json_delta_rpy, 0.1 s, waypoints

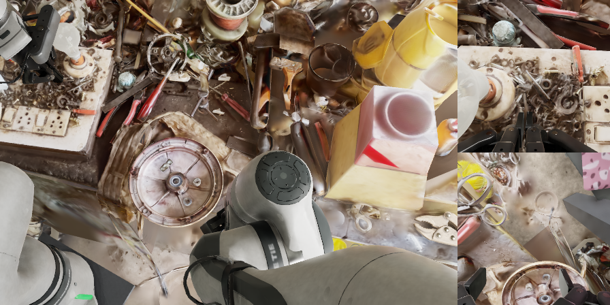R 273 53 128, 5 21 -98, -88 46 5, 89. L 382 576 67, 11 -26 -96, -93 -37 0, 7. Camera 46 -60 1013, 35 19 -92, 48 -88 0

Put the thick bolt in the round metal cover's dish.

{"right": {"position": {"x": -3.7, "y": 1.2, "z": 4.8}, "rotation": {"roll": 1.3, "pitch": -0.2, "yaw": 0.1}}, "left": {"position": {"x": -0.3, "y": 0.0, "z": 0.4}, "rotation": {"roll": 0.2, "pitch": 0.1, "yaw": -0.1}, "grip": 0.00}}
